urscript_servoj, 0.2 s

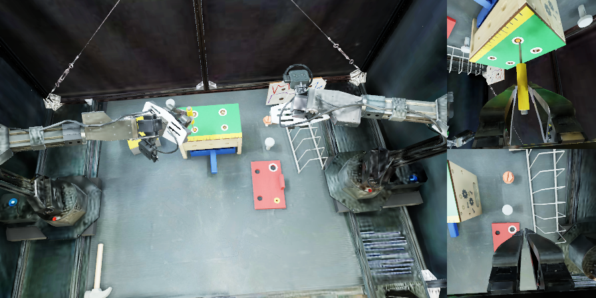R joints -19 -22 30 -17 78 77, 135 -244 211, 31 -2 -95, -2 -100 1, 0. L joints 13 -7 25 38 38 125, 182 53 225, 50 -50 -70, 71 70 0, 16. Camera -287 -20 983, 42 -2 -91, -9 -100 -2
servoj([-0.3248, -0.3901, 0.5185, -0.3035, 1.3544, 1.3371]) # right
rq_move(255) # right
servoj([0.2305, -0.1252, 0.4333, 0.6616, 0.6586, 2.1784]) # left
rq_move(186) # left

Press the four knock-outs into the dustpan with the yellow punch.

servoj([0.2263, -0.1168, 0.4234, 0.6608, 0.6582, 2.1786]) # left
rq_move(255) # left
